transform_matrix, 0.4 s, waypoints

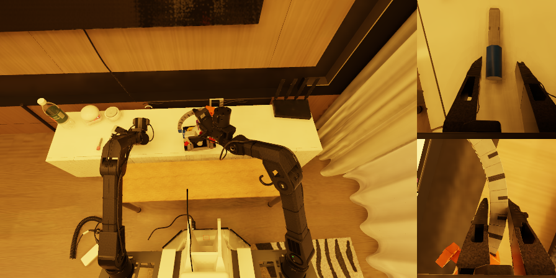R 510 33 280, 78 55 -30, 16 29 94, 17. L 510 426 33, 27 76 -59, 95 -32 2, 31. Camera 34 -14 982, 45 0 -89, -1 -100 0
right matrix: -0.606 0.162 0.779 0.510 0.783 0.291 0.549 0.033 -0.138 0.943 -0.303 0.280; gripper: 0.017
left matrix: 0.175 0.948 0.267 0.510 0.567 -0.319 0.759 0.426 0.805 0.018 -0.594 0.033; gripper: 0.031

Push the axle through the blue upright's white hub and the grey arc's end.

right matrix: -0.606 0.163 0.779 0.510 0.783 0.292 0.549 0.033 -0.138 0.943 -0.304 0.280; gripper: 0.000
left matrix: 0.193 0.948 0.252 0.515 0.557 -0.317 0.767 0.447 0.807 -0.008 -0.590 0.012
